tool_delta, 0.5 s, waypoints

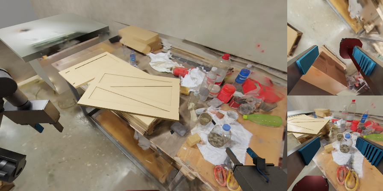R 380 540 210, -1 38 92, 100 2 0, 74. L -390 517 296, 2 100 4, 100 -2 3, 74. Base. Head 0 47. Camera 818, 0 72 69, 100 -1 0

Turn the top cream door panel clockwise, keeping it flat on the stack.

R500500500500500500500 L500500500500500500500 B523511520
